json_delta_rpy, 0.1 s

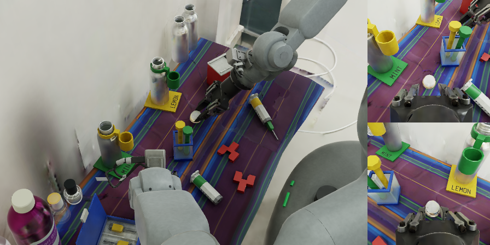R 500 -99 31, 53 31 -79, 51 -86 0, 29. L 491 130 45, 31 -54 -79, -87 -50 0, 41. Camera 141 676 1068, 29 -55 -78, -89 -46 0

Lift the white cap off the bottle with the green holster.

{"right": {"position": {"x": 0.3, "y": -0.3, "z": -2.5}, "grip": 0.00}, "left": {"grip": 0.43}}
